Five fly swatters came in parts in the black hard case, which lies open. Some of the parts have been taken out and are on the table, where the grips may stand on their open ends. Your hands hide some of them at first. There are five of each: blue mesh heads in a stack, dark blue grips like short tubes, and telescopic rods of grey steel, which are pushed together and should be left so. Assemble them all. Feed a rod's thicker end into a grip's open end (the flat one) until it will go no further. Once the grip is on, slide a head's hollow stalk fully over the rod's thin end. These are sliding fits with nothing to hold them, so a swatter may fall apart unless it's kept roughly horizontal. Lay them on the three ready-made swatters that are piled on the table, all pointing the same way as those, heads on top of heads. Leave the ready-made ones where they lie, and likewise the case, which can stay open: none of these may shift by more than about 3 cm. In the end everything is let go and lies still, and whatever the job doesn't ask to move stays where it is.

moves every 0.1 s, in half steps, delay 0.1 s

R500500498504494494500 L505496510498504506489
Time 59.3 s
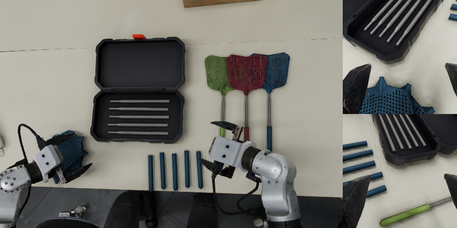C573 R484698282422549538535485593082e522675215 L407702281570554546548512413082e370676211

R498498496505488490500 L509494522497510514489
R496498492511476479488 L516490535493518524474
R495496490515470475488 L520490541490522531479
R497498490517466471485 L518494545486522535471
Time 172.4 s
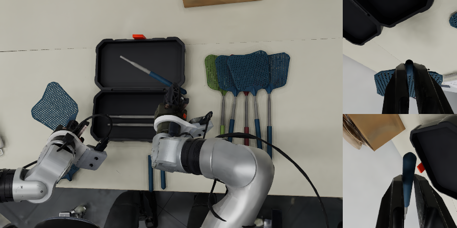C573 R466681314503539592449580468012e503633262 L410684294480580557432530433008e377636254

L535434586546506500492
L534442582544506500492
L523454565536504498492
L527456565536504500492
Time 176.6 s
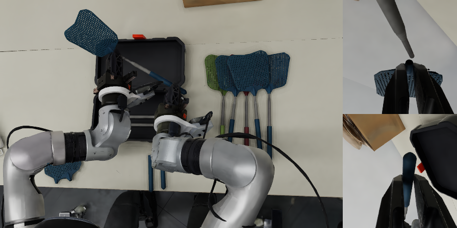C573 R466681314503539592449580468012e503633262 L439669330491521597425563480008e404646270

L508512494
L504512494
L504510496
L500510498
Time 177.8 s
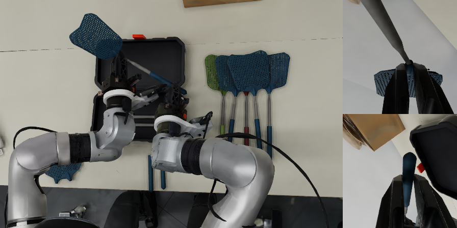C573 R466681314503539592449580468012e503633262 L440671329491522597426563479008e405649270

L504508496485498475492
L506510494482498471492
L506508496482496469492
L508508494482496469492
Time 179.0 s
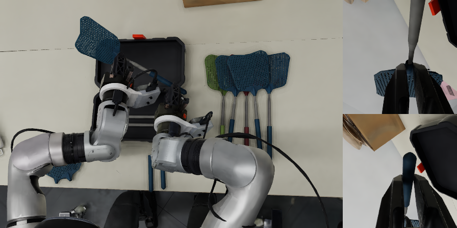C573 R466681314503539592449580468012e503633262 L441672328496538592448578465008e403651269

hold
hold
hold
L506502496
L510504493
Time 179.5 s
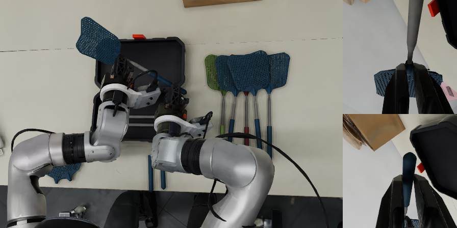C573 R466681314503539592449580468012e503633262 L442672328497539592448578465008e403651269

L512506493
L512502493
L510500495
L510500495
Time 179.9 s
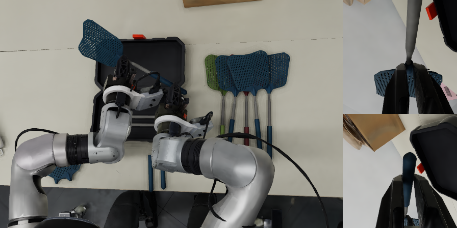C573 R467681314503539592450580468012e503633262 L443673327496539592449579464008e404652269

L508498498
L508498498
L508500498500504502514
L508500498500502502512
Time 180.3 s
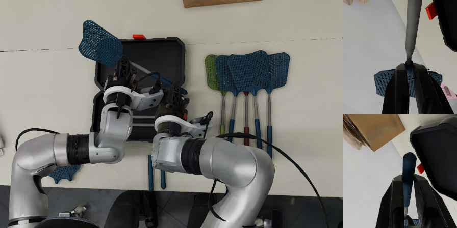C573 R467681314503539592450580468012e503633261 L443673327496539592450579464009e405652270

L508498498500502502510
L498496502
L494496502
L496498502
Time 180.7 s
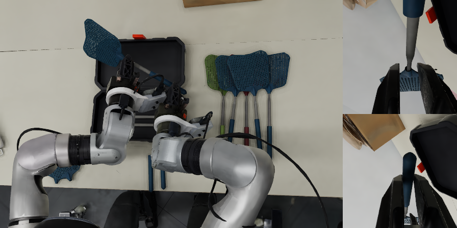C573 R466681314503539592449580468012e503633261 L445673326497539592448578465019e405651270

L496494492
L493488482
L484476469
L476470461
R512500491496506504490 L478488467492500494500e472486495
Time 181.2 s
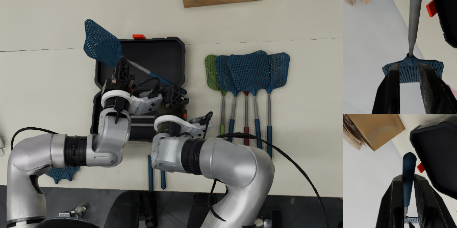C573 R466681314503539592449580468012e503633261 L442670324496538592448578465019e404649270

R521500483492514508490 L487512475483500491500e478504495
R538498470485524517490 L491528480471498485500
R546498464481530523490 L487532481463496482500
R552500457479534527490 L485540477457494478500
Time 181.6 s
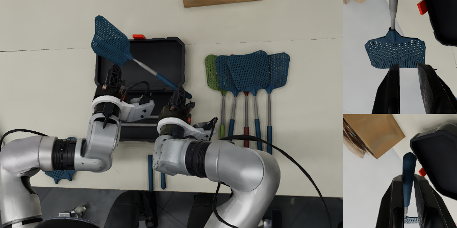C573 R471680311509544589442575469012e506632259 L439670319497548588453577457019e399648269

R548506453479534527490 L487540475455494478500
R544510456480534529490 L487538473455494478500
R542516456480534531490 L487538473455494478500
R540522458482532535490 L487538473455496476500
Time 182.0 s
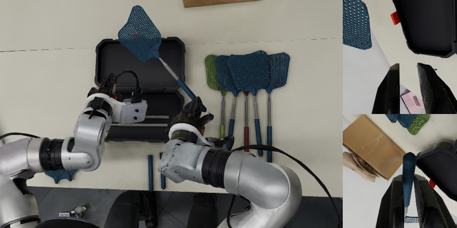C573 R481681304519555581425562475012e513630253 L435676316500568573465568436019e395649267

R540530456482530537490 L489538473455496476500e475502489
R536536456484528537490 L489538473457494476496e475500489
R532538458484528537490 L488542471455494476500
R530538458484528539490 L490542468457494476500
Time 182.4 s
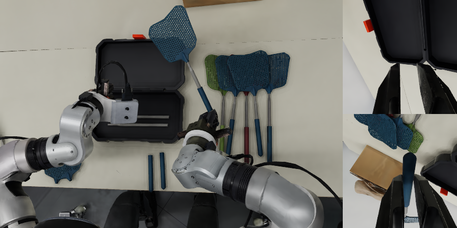C573 R489685298521566572411543486012e520632245 L433683311508584554476554419017e390651265

R532536458484528539490 L490542468455494476500
R532538456484528539490 L492544466457496476500
R532540456484528537490 L494544464457496476500
R532546456482528537490 L494544464457494476500e481510489
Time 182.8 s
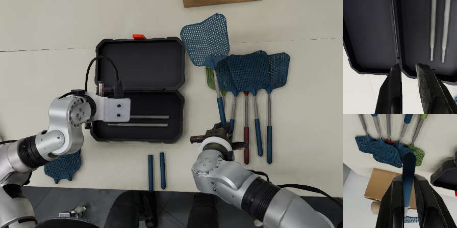C573 R496690292517575564402522501012e525633236 L430690306517593531486534407016e387654263

R530550458480528537490 L496544464457494476500e485506489
R520562469478520529490 L496544464459496478500
R513566481479514519490 L500538468465498480500
R505564488481508511490 L501526476473498483500
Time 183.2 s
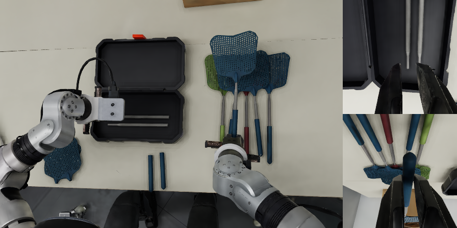C573 R501698286511584553401505512012e527634230 L428698301527596510492512401016e385656262

R505550490484506507490 L501518480479498487500
R506542492486506505490 L505520484485500491500
R506536492488504505490 L509520487492500492500e498498500
R503532490488504505490 L510520491494500494500e500496500
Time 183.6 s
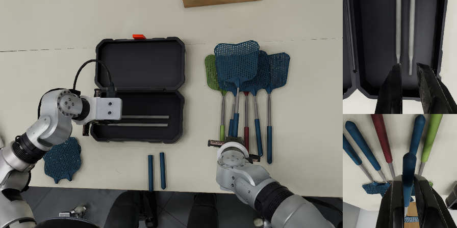C573 R502706286509588547401503514012e526636235 L428701299533595502495503400016e384658261

R503528490490504503490 L507518490494500496500
R501528490490504503490 L510516491494502496500
R501528490490502503490 L512516491494502496500
R501526490490504503490e502516504 L510518491494502496500
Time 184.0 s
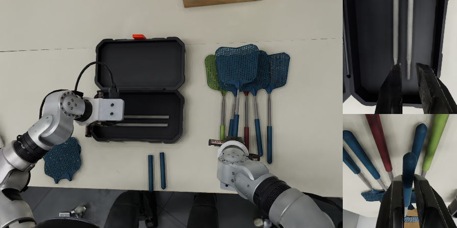C573 R502709286508590544401503514012e526637237 L429704299533594500495502400016e384658261

R501522490492502502490e502516502 L508514492494500496500
R498510494 L506510492
L506506492
R498504494 L504504492
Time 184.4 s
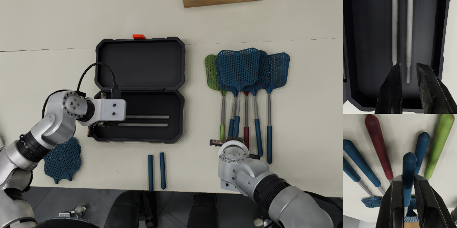C573 R502712286508591541401502515012e526639238 L429705298534594499495500400016e385659261

R500506494 L506504492
R500506492 L506504492
R500506492 L504502494
R500504494 L504500496
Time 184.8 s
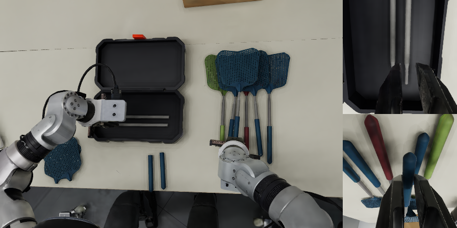C573 R502712286508591541401502515012e526639238 L429706298534594497495499400016e385659261

hold
hold
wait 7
R500504502496502500490 L506518500
R500506504492502502490 L512536499502500500500
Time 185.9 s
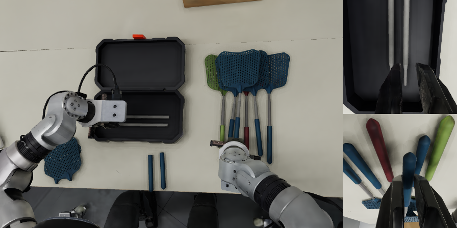C573 R502713285508591540401502515012e526639238 L430706297535594497495499400016e385659261

R498510504488500503490 L514544501
R498510506488500503490 L510540503
R496510506488500503490 L506534506
R496508508488500503490 L504530504
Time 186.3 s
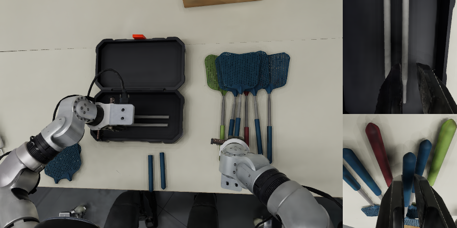C573 R503715285507594534401502516012e525640240 L433713297536593497495499400016e387663261

R496504508492500502490 L502524504
R496500506 L500522502
R496496504500498500514 L498514502
R494496504502498500511 L496506502
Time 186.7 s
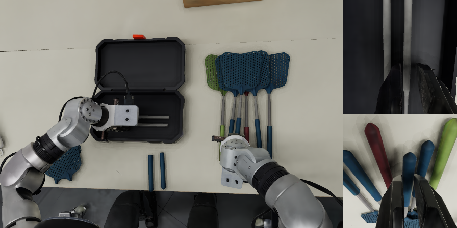C573 R503716286507595529401502517013e524640242 L434716297536593497495499400016e388665261

R494496504502498500509 L496504502502500502484
R496498502 L496504502502498502484
R498498502 L496504500502498502493
L496504500500498502494
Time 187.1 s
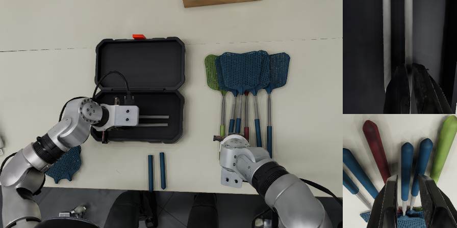C573 R502716286507595530401502516022e524640242 L434716297536593498495499400007e388665261

L496504500500500502494
R500490498 L496504500
R500480494 L496502500
R499460488498500500505 L496502500
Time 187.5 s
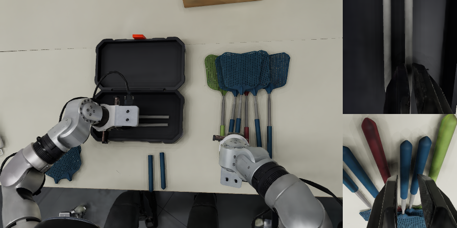C573 R502715287507595531401502516022e524640242 L434716297536593498495500400007e388665261

R499450482496500502505 L496502500
R477458479496498502500 L492476500
R455476474494494502500 L488450501
R435486473494492502500 L486426503504502498494
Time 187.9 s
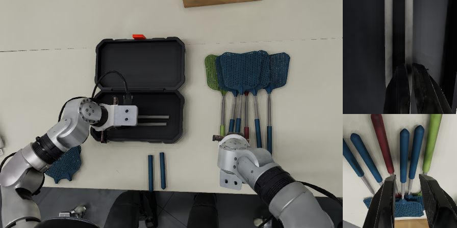C573 R501707285507595531401502515026e525636239 L432715298534594499496500400007e388664261

R429484476496492502500 L494412506510506493494
R427482474496492500500 L491406511512506493494
R451488481 L498434506508504494494
R449492479498496502500 L495442514516506493494
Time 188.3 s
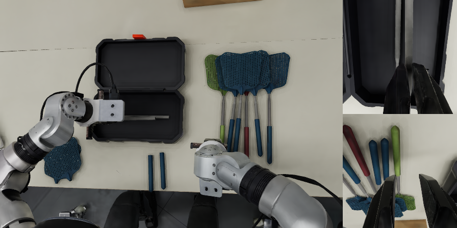C573 R489704281505595529400502509026e523636243 L428703299534594503496505400007e383658260

R441494475498496500500 L487442523524510493494
R426492470496492502500 L480432531532510492494
R428496466496494500500e470528546 L482430533534512490494
R428500466496494500500e465536550 L482430533536512490494
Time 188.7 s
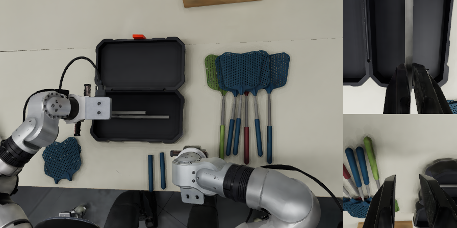C573 R478703277504596529400502505026e519638249 L424695302535593512493516401007e379654258

R428504464496494502500 L480434533534512492494
R436502469500496502500 L485444527528512493494
R446506471498498500500 L493454520522510495494
R455506476500498500500 L495464516518506495494
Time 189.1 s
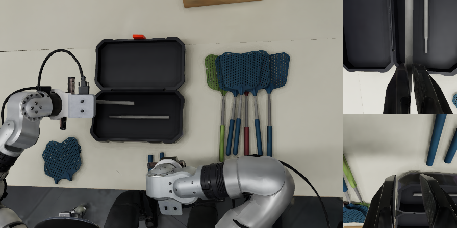C573 R464704271502596526400502500026e511644258 L419687307539589525489532406007e375652254

R465506482500498500500 L495468514514504495494
R473506485 L497472510512504495494
R485506489e475492513 L500476508510504495494
R491512490498498500500e479488511 L502482506506502496494
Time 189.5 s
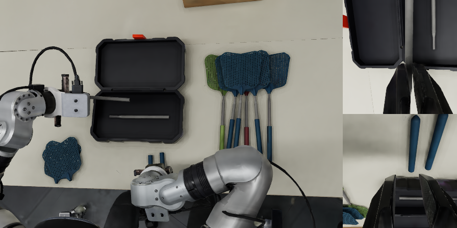C573 R458704268501596527400501498026e504648263 L418684309540587530487538408007e374651253

R495516490 L504484504
R493520486 L504486502
R491516490 L506486502
R492516492 L506486502
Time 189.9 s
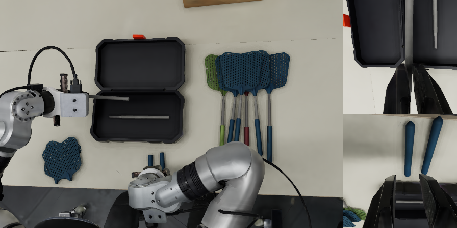C573 R456706267500596526400501497026e501646264 L418683309540586531487539409007e374651253

R492516492498498500500e480500507 L504488502
R496512494e484492507 L504492502
R502508496 L502494500
R504506496
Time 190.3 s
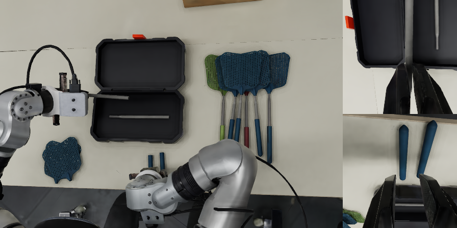C573 R454708266500596526400501496026e498647265 L418682309541585532487540409007e374651253

R504504496
R502502498
R502502498
hold
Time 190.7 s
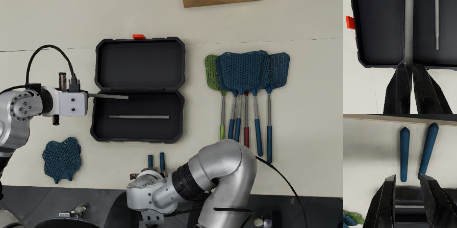C573 R454708266500597526400501496026e498647265 L418682309541585532487540409007e374651253

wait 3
R500518498
R502534496502498498500
R500544498
R500544502
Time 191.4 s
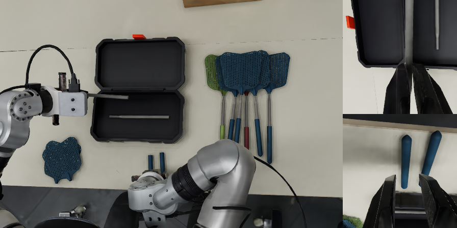C573 R455712265501597525400502495026e497649266 L418682309541585532488540409007e374651253

R502538504
R502530504
R500524502
R498522500
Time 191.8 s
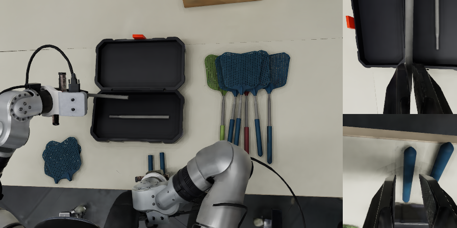C573 R455718265501597526400503495026e496652266 L418682309541585532488540409007e374651253

R498514500
R500506500
hold
hold
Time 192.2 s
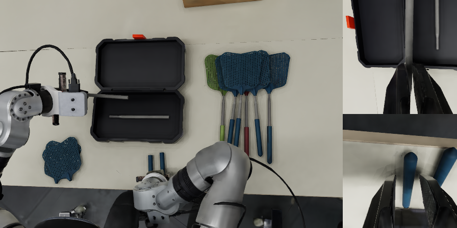C573 R455720265501596526400503495026e495654265 L418682309541585532488540409007e374651253

R500502498500500500474
R500502498500500500474
R500502498500500500487
R500502498498500500490
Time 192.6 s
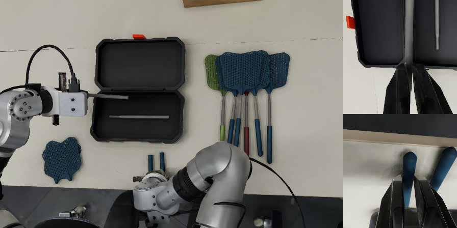C573 R455720265501596527400502495012e495654265 L418682309541585532487540409007e374651253

R500502498498500500490
R500502498498500500490
R500476500 L502500504502500500494
R500452502 L502498508504502500494
R503426512502496496490 L503498512506502500494
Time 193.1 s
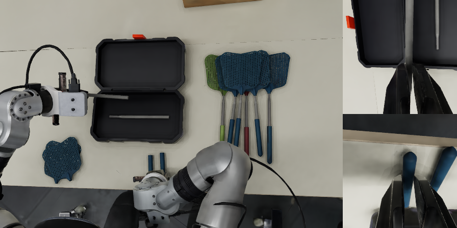C573 R455718265501597526400502496012e496652265 L418682309542585532487540409007e374651253

R505418518506490494490 L505496512506502500494
R505422520506488492490 L503496512506500500494
R514432529509480485490 L505496516508502500494
R518438543513474477490 L507494520510502499494
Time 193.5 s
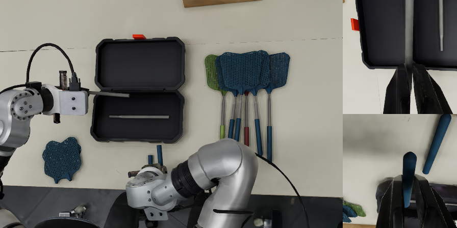C573 R456705269504595530401507491012e498642265 L419681311543584534487543411007e374651253

R527440555517470473490e501424484 L507492526514504499494
R527442557518468471490e499428480 L507492528514504499494
R531446554517470471490 L508490530516504499494
R531452552517470471490 L508490530516502499494
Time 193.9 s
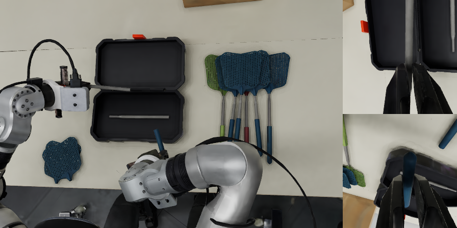C573 R460694278512590541406524474012e499630263 L420680315544581539486549414007e375652254

R527454557518470471490 L508490530516502499494
R523456557518468471490 L510488532516504499494
R521462557520470471490 L510488532516504499494
R519466557520470471490 L510490532516504499494
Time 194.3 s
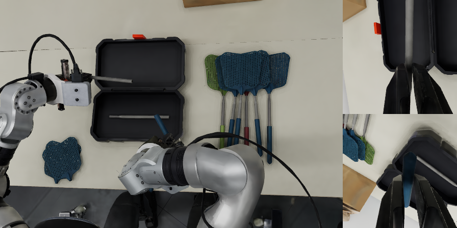C573 R464687286518583552418542461012e498624260 L421678320545577545485556419007e377652256

R517472555522470471490 L517492523514504499494
R513474555522468471490 L525494517512504499494
R511476554524468471490 L528498505508502502494
R511476556524468471490 L528502497
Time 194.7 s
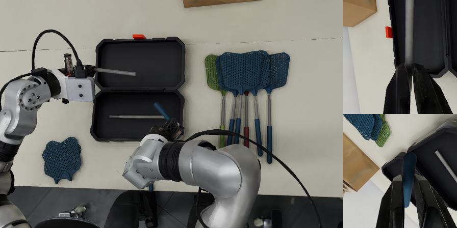C573 R467684294521574564436560452012e497622260 L424677323547573550485562423007e379653257

R511474556524468471490 L528502493
R511474556524468471490 L526502493
R509474554525470473490 L520502493
R509474548521474477490 L516502495
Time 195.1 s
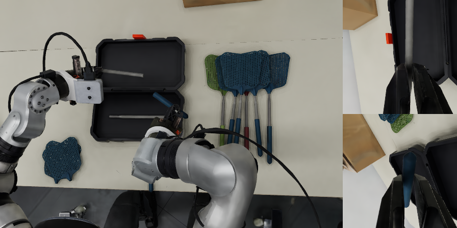C573 R468682301518562576457574449012e496622260 L428677322547573551485563424007e380654258

R506476540519480481490 L512500497
R506480534515484483490 L512502497
R506480530515486487490 L510500497
R503482526511488489490 L510500495
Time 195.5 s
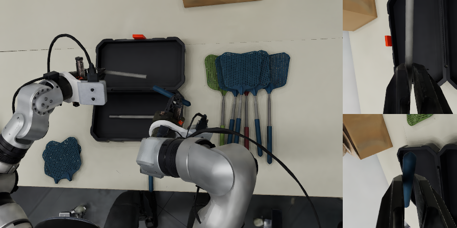C573 R469680306514554583472582451012e496622260 L430678321546573551485563424007e380654259

R503484520510494493490 L510500495
R503488514506498498490 L514502493
R501488510506500500490 L514502493
R500488508 L514502493
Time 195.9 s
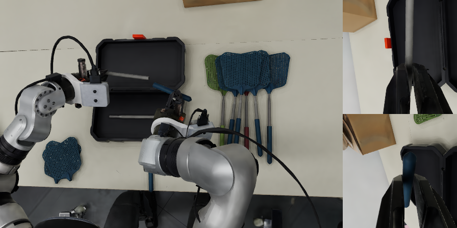C573 R469680308513552585477584452012e496622260 L431678320547573551485563424007e380654259

R500488508 L508502498
R500488508 L506502500
R500490508
R500490506
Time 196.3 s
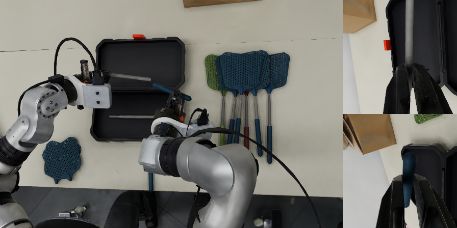C573 R469679309513551585477585452012e496622260 L432678320546573551485563424007e380654259

R500494504
R500496502
hold
hold
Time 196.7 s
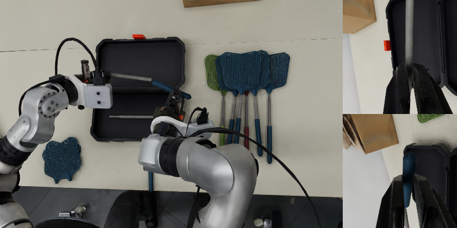C573 R469678309513550586477585453012e496622260 L433678320546573551484563424007e381654259

hold
hold
L500500496
L500502494
L502502492
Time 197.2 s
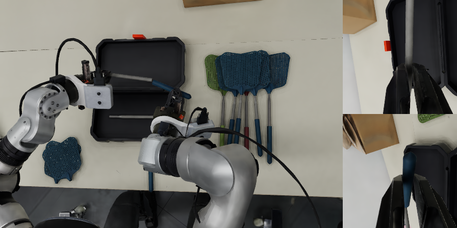C573 R469678309513550586477585453012e496622260 L433678319547572551484564425007e381654259

L502504494
L502504496
L502504496
L504504496
